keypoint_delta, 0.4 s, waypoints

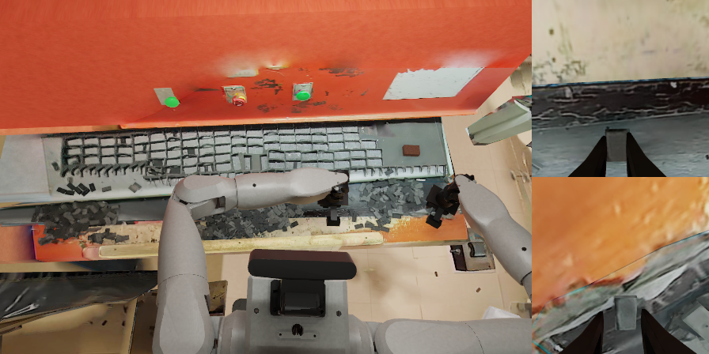R 594 1273 399, -1 100 0, -85 -1 53, 29. L 224 1271 414, 1 100 1, -100 1 4, 15. Camera 1351, 0 93 38, 100 0 0

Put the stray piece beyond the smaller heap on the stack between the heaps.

R500503499495500503503500498 L500500500486500500514500499
